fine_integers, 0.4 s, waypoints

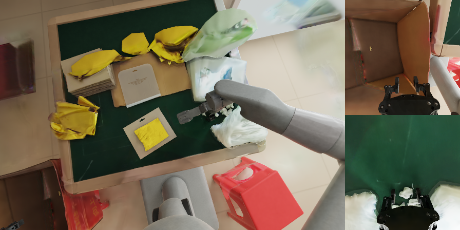R 385 -251 13, 0 0 -100, 98 18 0, 48. L 144 562 93, 15 -27 -95, 11 -95 28, 35. Camera 284 -70 703, 19 -4 -98, -24 -97 -1
38510,-25080,1305,20143,24059,-7,4807,14447,56240,9293,28495,1865,1898,3538

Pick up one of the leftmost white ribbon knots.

38518,-25070,1303,20120,24087,-9,551,14422,56252,9276,28502,1872,1895,3576
